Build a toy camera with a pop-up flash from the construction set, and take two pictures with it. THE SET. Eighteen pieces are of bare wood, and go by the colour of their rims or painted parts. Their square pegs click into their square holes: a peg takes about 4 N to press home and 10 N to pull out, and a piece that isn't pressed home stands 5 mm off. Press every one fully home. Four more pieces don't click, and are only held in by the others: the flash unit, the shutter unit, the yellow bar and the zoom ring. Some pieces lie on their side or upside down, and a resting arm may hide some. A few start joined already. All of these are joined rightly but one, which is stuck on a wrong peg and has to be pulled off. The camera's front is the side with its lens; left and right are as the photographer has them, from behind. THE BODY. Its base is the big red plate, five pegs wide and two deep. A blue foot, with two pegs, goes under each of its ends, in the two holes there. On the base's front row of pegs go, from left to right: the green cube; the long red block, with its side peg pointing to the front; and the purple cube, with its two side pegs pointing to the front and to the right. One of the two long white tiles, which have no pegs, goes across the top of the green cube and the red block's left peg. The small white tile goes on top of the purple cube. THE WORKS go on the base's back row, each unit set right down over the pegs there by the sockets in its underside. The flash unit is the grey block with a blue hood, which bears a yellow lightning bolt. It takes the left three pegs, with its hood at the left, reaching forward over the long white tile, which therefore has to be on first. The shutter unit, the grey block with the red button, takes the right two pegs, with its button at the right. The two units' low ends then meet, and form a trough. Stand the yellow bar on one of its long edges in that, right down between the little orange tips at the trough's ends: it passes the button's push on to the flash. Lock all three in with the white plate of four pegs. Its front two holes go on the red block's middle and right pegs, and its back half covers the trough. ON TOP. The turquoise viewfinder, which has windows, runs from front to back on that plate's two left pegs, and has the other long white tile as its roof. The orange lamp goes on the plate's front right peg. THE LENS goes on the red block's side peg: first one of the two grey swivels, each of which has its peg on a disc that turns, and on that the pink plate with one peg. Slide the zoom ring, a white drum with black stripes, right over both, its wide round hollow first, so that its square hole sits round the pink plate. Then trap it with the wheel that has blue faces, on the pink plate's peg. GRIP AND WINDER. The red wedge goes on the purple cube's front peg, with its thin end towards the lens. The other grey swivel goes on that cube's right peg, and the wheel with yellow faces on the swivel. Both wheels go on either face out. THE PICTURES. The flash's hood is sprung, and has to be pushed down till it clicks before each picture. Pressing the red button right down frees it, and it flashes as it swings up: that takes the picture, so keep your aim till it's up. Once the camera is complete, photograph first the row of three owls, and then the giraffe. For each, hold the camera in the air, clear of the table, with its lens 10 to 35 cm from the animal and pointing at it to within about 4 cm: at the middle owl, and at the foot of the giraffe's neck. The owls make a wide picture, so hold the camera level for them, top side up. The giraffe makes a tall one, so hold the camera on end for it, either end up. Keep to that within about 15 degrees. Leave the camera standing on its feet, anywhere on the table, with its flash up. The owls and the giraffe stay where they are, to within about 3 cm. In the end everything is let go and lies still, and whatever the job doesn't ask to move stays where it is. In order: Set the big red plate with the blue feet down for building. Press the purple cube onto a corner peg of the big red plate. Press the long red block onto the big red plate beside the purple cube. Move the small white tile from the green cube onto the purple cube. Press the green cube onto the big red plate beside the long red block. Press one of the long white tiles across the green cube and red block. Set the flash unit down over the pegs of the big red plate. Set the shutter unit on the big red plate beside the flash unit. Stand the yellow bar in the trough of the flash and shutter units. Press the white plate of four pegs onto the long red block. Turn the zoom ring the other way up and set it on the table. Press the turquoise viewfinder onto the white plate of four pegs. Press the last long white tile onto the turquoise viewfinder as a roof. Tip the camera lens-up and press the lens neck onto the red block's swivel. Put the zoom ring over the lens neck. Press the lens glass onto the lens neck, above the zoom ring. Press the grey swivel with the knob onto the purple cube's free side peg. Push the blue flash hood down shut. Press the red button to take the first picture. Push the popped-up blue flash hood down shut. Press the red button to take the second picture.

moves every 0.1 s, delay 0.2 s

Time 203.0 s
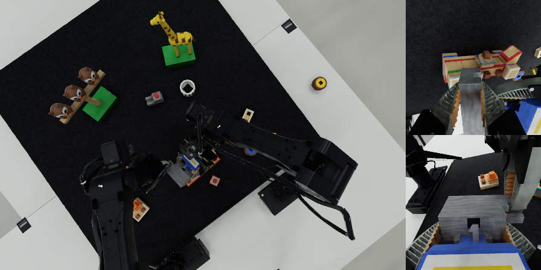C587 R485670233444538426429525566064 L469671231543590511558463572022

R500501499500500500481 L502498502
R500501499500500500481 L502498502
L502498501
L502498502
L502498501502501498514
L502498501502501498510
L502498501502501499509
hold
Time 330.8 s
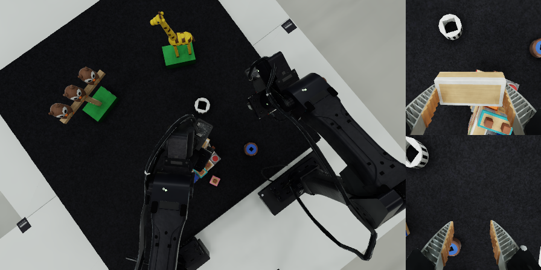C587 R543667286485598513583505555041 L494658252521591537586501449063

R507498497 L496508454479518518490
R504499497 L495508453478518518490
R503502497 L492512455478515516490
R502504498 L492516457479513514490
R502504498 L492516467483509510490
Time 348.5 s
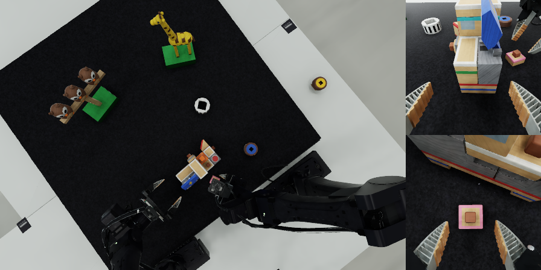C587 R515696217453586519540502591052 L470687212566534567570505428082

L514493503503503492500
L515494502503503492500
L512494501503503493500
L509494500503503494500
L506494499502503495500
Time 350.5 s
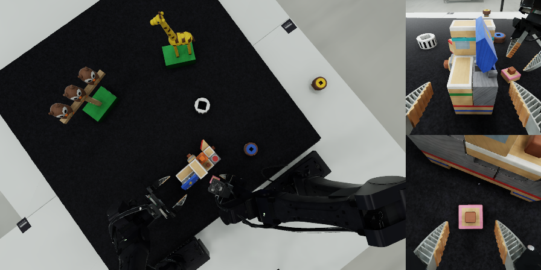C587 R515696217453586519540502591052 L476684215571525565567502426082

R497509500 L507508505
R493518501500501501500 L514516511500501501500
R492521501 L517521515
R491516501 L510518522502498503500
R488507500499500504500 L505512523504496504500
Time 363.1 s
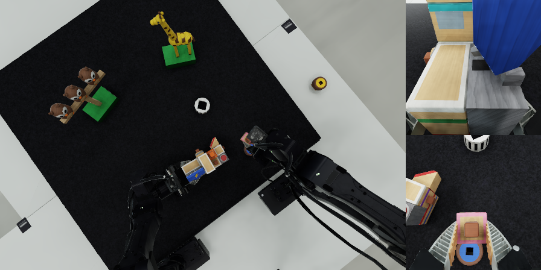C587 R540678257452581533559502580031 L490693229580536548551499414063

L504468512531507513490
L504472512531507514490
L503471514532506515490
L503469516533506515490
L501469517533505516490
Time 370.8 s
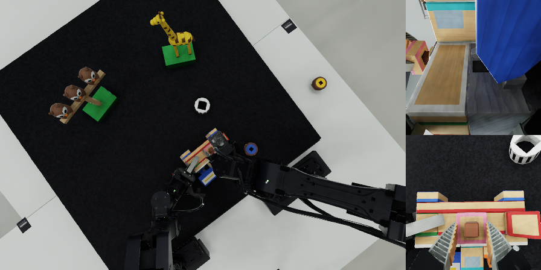C587 R508677247449581529574525563031 L491690238552524582479597485062

R500503500
R499505499501501502490
R499505499
R499502500
hold
hold
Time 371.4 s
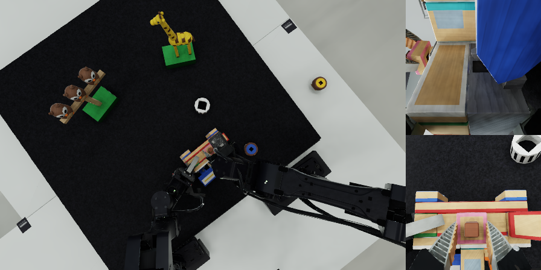C587 R508679246448580529574525563031 L491690238552524582480597485062

hold
R503507496499499497490
R506514493497498495490
R506514493497498495490
R509518490496498493490
R511521488495497492490
R512523488494497491490
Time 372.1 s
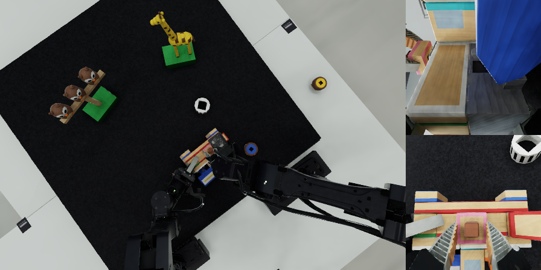C587 R507679246448580530574525563031 L491690238552524582480597484062

R512522489494497491490
R512522489494497491490
R508514493496498494490
R505507496498499496490
R505508496498499496490
R505509496497499496490
R504509495497498496490
R505509495497498496490
R505509495497498496490
R505509495497498496490
R505509496497499496490
R505508496498499496490
R505508496498499496490
R505508496498499496490
R505508496498499496490
R505508496498499496490
R505508496498499496490
R506513493497498495490
R508517491495497493490
R512523487494496491490
R515526484493496490490
R515525484492496490490
R515525484492496490490
R514524484493496491490
R508514490495497494490
R503505495498498498490
R503505495498498498490
R503506495498498497490
R505510494497498496490
R505510494497498496490
R505509494497498496490
R505509494497498496490
R505510494497498496490
R505510494497498496490
R505510494497498495490
R505510494497498496490
R505509494497498496490
R505509494497498496490
R505510494497498496490
R508515492496498494490
R510520489495497492490
R515527484493496489490
R519532480491495487490
R519532480491495487490
R518531481491495488490
R518531481491495488490
R511518488495496493490
R503505495498498497490
R503506495498498497490
R503507495498498497490
R504508495498498496490
R505508494498498496490
R505508494498498496490
R505509495497498496490
R505510494497498495490
R505509494497498496490
R505509494498498496490
R505508494498498496490
R505510494497498495490
R505510494497498495490
R505509494497498496490
R505508495498498496490
R509516490496497493490
R513525486494497490490
R519532481491495487490
R524538477489494484490
R523538476489494485490
R523538476489494485490
R523538477489494485490
R513522486494496491490
R503506496498499497490
R503506495498499497490
R504507495498498496490
R505508495498498496490
R505508494498498495490
R505509494498499495490
R505509494498499495490
R505509494498498496490
R505508495498498496490
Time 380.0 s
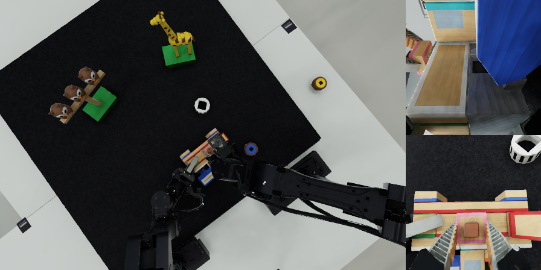C587 R507679246449580531574524562031 L491690238552524582479597484062

R505509495498498496490
R505510494497498495490
R505510494497498495490
R505509494497498496490
R505508494498498496490
R510519489495497493490
R515530484493496490490
R521537479490494487490
R527545474488493484490
R526544474488493484490
R525543475488493484490
R519532480491495488490
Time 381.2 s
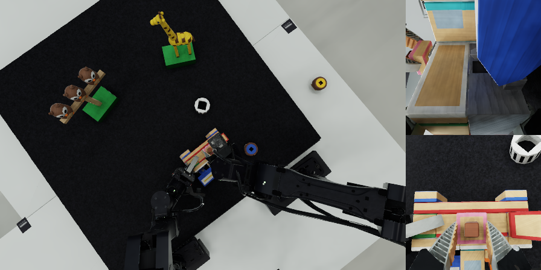C587 R507679246448580531574524562031 L491691238552524582479597484062

R513523486494496492490
R507513492497498495490
R501504498499499499490
R502505497
R503506497
R503508496499499497490
R503508496499499497490
R503508497499499497490
R503508497499499497490
R503508496498499497490
R503508496498499497490
R503508496499499497490
R503508496499499497490
R503507496499499497490
R503507497498499497490
R503508497498499497490
R501504498499499499515
R500500500500500500515
R500500500500500500512
R498493501
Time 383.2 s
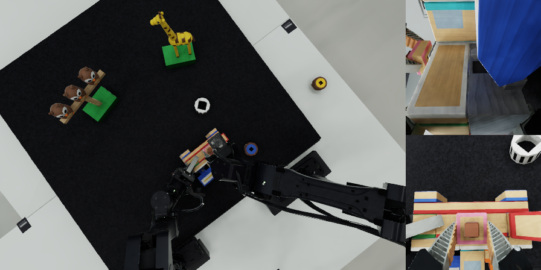C587 R507681246449581530575523562038 L491691238552524582479597484062

R497485503497499500500
R498481504493498497500
R497475505490497494500
R497472506489496493500
R501476503486494490500
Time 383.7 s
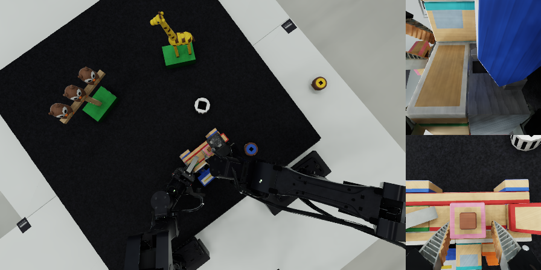C587 R508681245454585525575523562044 L491691238552524582479597484062

R505479501485493488500
R506485498483492487460
R506490496483492486460
R506493495482492486479
R507495494482492486489
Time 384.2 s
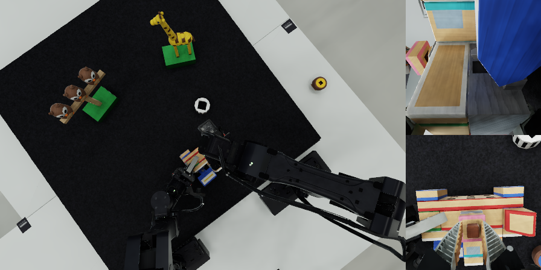C587 R507674249465593507576524560017 L491691238552524582479597484062

R507495492482492486489
R508494492481492486489
R509494491480492486490
R510494490479492486490
R511494489484494489490
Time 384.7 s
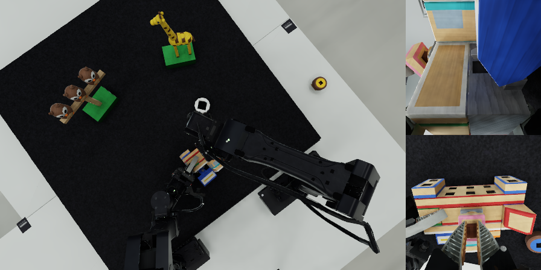C587 R505674251481597486576523560013 L491691238552524582480597484062

R511493489489495493490
R512493490494496496490
R512492490495497496490
R512492490495498496490
R511492490495498496490
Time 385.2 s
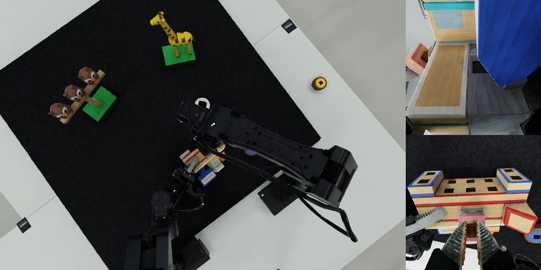C587 R505675251489596474576524561013 L491690238552524582478596485062

R512493491495499496490
R511494491495499496490
R511496491496500496490
R510497491496500496490
R509499493497500496490
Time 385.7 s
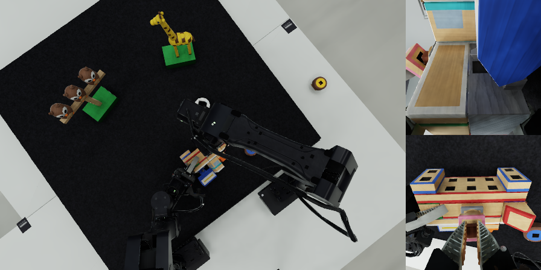C587 R505673251490596473575525561012 L491690238552524582478596485062

R507501495499500497490
R506502496
R505503497
R505503497
R498502503
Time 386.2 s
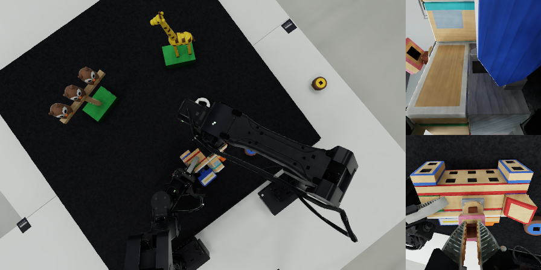C587 R507672249493595469576525560012 L491691238552524582479597485062

R498502503
R497502503
R497502503
R496502503
R496502503
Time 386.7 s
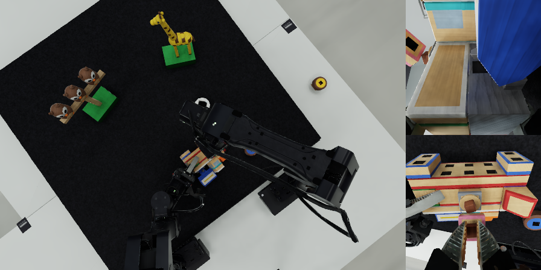C587 R508672248494595469576525560012 L491691238552524582479597484062

R497502503
R497502503
R497502503
R497501502
R497501502
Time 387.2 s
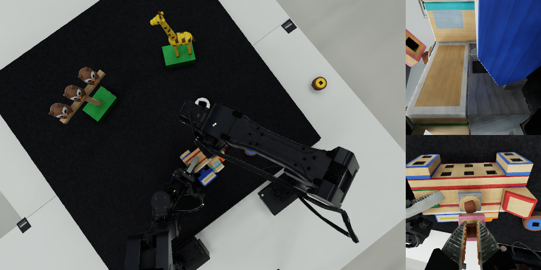C587 R508672248494595469576524561012 L491691238552524582479597484062

R499495503
R500488504
R500486504
R501484504
R499483505505498507490
R496482507510496514490
R495482507515494520490
R492482508518493524490
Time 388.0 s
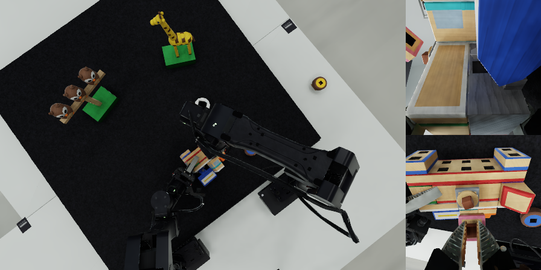C587 R510672248496595470576523561012 L491691238552524582480597484062

R487483511519493526490
R483486513520493527490
R482487513520494527490
R481485513521494528490
R479485513521494528490
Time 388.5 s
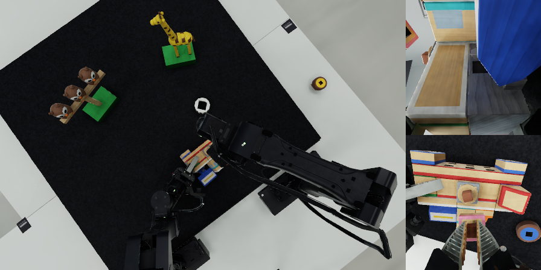C587 R513671246478596485566526571012 L491691238552524582480597484062

R478485514521495528490
R477484514516496522490
R478481515512498517490
R477478515509499514490
R482481512507500511490
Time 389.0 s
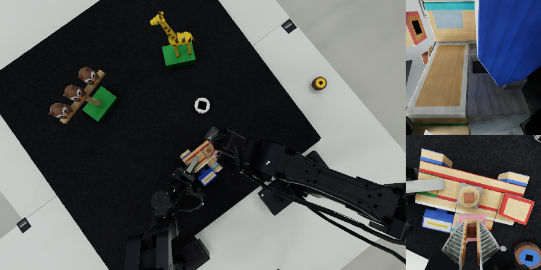C587 R514674245460591499555526579012 L491691238552524582480597484062

R486482510505500509490
R488483509505500508490
R490484508504500507490
R492486507503500506490
R494490505502500504490
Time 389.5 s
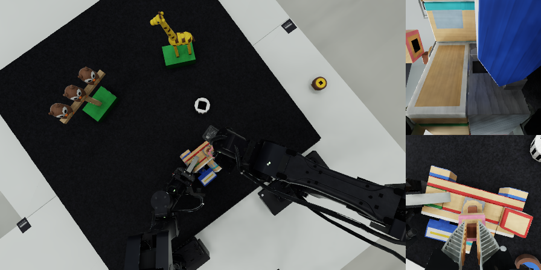C587 R510672247454589502553526581012 L491691238552524582480597484062

R495493503
R497496502
R499498501
hold
hold
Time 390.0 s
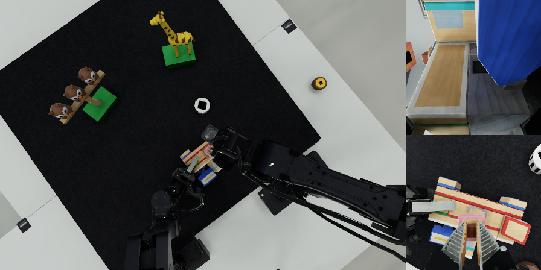C587 R508669248450586504551526582012 L491691238552524582479597484062

hold
R500503501
R499506502
R498509503499500499490
R498510502
R498513500
R499515498
R500514498
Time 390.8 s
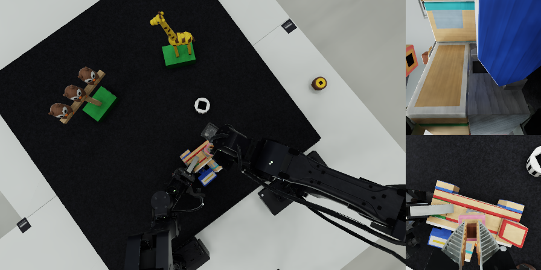C587 R508669249449586505552526581012 L491691238552524582479597484062

R501514497498500497490
R503515496498500496490
R504515496498500496490
R504514497498500497490
R504513497498500497490
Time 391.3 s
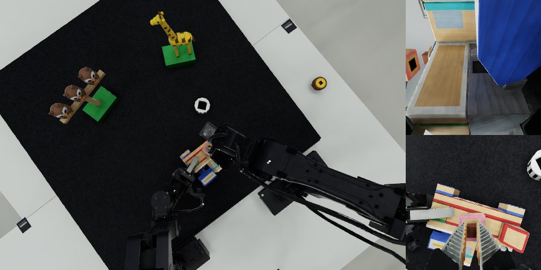C587 R506669250448585506552526582012 L491691238552524582479597484062

R504512497498500497490
R503508498
R501504499
hold
hold
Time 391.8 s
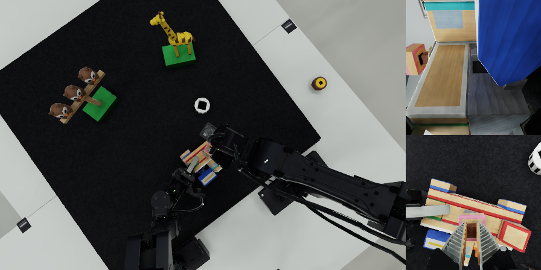C587 R507672249450587505552526581012 L491691238552524582479597484062

hold
hold
R500500498
R500500496499499500490
R500500497
R500500497
R500500498
R500500498
R500500498
R500500498
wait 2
R500502499
R500505499499500498490
R500506499
R500506499
R501504500
R501503500
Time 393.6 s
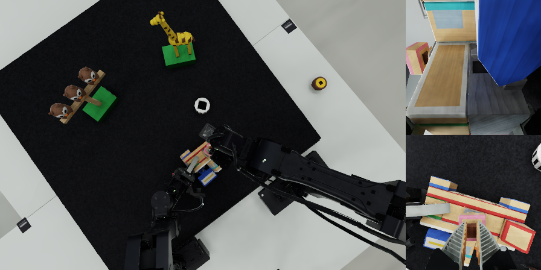C587 R507674249451587503552527581012 L491691238552524582479597484062

R500503499
R500503499501499501490
R500503499
R500502499
hold
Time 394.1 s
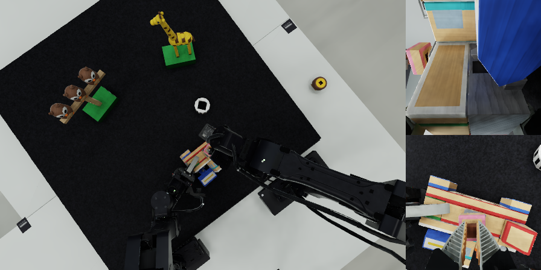C587 R507675249451587503552527581012 L491691238552524582479597484062

hold
hold
hold
hold
hold
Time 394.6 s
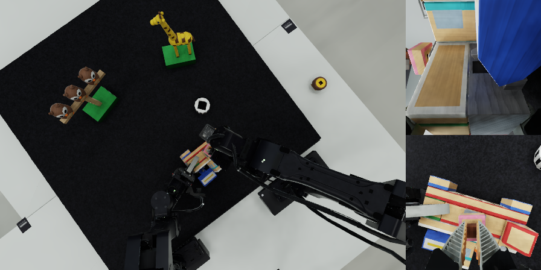C587 R507675248450587503552527581012 L491691238552524582479597484062

R502506498499500498490
R503511497499500496490
R503511497498500496490
R504514497498500495490
R505516496497500494490
R506517496497500494490
R507519496497500493490
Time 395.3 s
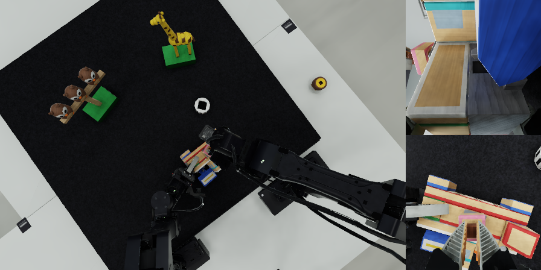C587 R507676248450587504551526582012 L491691238552524582479597484062

R506519496497500493490
R507519496497500494490
R506516496497500494490
R505513497497500495490
R505513497497500495490
R505513497497500495490
R505513497497500495490
R505513497497500495490
R505513497497500495490
R505513497497500495490
R505513497497500495490
R505513497497500495490
R505513497497500495490
R505513497497500495490
R505513497497500495490
R505513497497500495490
R505513497497500495490
R505513497497500495490
R505513497497500495490
R502506498499500498490
R500500500500500500490
R500500500500500500522
R500500500500500500522
R500500500500500500517
R499498502
R499498502
R498498502
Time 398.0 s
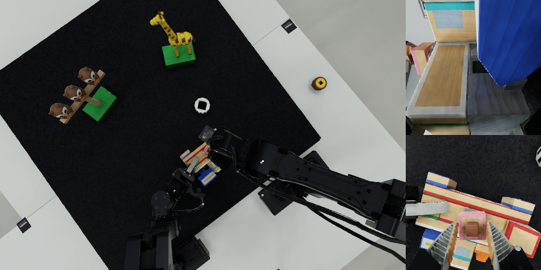C587 R507677248451587503551526582033 L491691238552524582479597484062

R499498502
R499498502
R503486503
R508474503
R503460516500501496500
R496450530500503492500
R492466539499504487540
R497493537497503481540
R505513531495503477525
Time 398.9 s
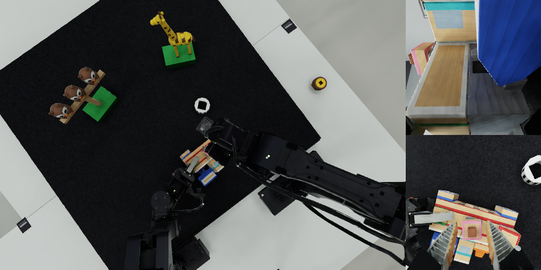C587 R504662255450587506553525581043 L491691238552524582479597484062

R506520531496503478505
R504519533497503480500
R504520533497503482500
R505525532497502483500
R506529530497502483500
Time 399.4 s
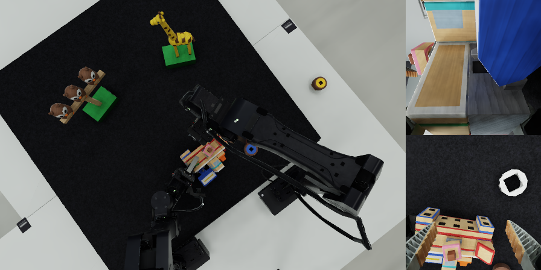C587 R499665270469595504561516578077 L491691238552524582479597484062

R507530528497502484500
R508533526497501485500
R509536524497501486500
R510536521497501487500
R510533515497501490500
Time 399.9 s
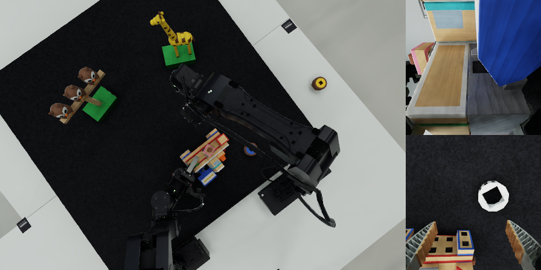C587 R497676283484599502565509575077 L491691238552524582479597484062

R509528510498500492500
R508523507498500493500
R506521507499500495500
R505517506499500495500
R505514505500500496500
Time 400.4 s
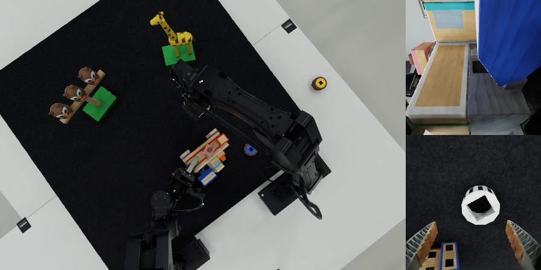C587 R499687288493600499566505575077 L491691238552524582479597484062

R505513503500501497500
R505514502500501497500
R507516501499501496500
R509518500498501495500
R509520500498501495500
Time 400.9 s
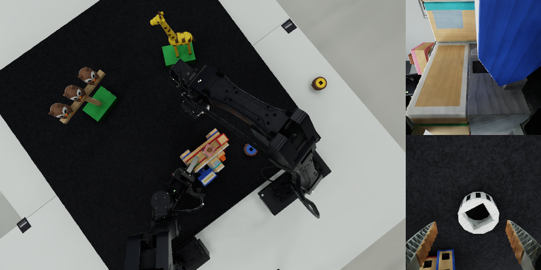C587 R498690290492600500566505575077 L491691238552524582479597484062

R510518499498501495500
R510515498498500495500
R509512498498500495500
R509511498498500495500
R509511498498501495500
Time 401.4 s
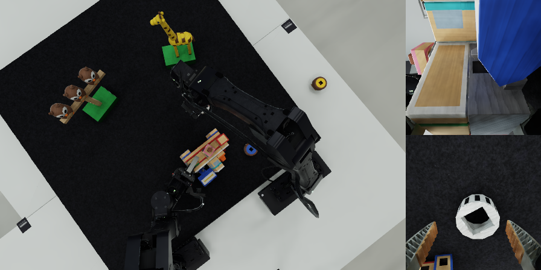C587 R498692290493600500566505575077 L491691238552524582479597484062

R509510498498501495500
R508509498498501496500
R507506498498500497500
R505503498
R503501498
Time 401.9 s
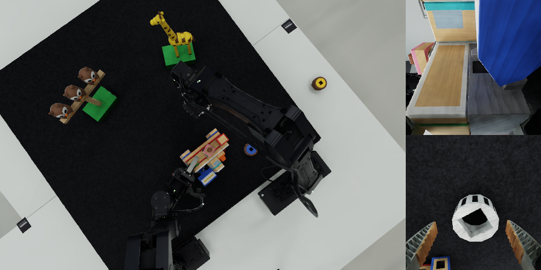C587 R499694290495600500567504575077 L491691238552524582479597484062

R502500498
hold
hold
hold
hold
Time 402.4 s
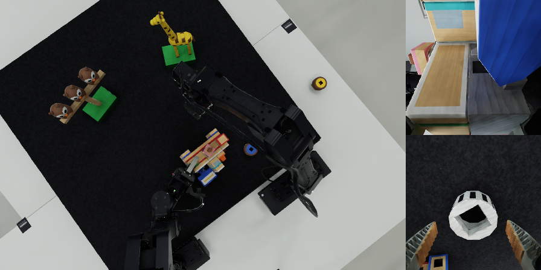C587 R500695290497600499567503575077 L491691238552524582479597484062

hold
R500504500
R500508501
R500510501501500500500
R498510503
R497509504
R496509505
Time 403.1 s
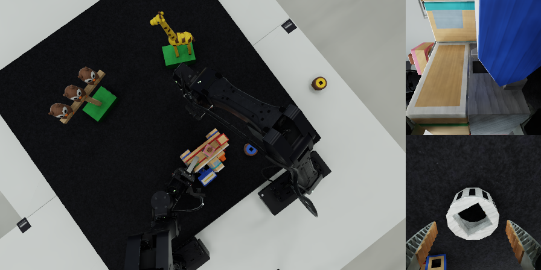C587 R502697289498600497566503575077 L491691238552524582479597484062

R495509505
R496509504
R496507504
R496504504
R496502504
